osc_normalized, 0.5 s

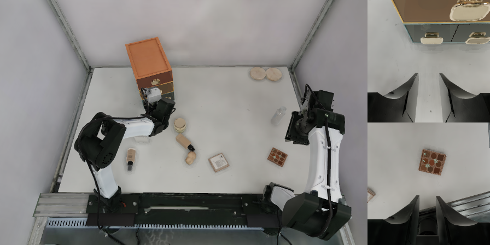R 202 -374 196, 40 -14 -91, -33 -94 0, 23. L 405 168 68, 81 32 -48, 35 -94 -4, 29. Camera -171 12 940, 51 2 -86, 1 -100 -1

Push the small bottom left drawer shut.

[0.000, 0.000, 0.000, 0.000, 0.000, 0.000, 0.46, 0.018, -0.066, 0.168, -0.067, -0.052, 0.005, 0.29]
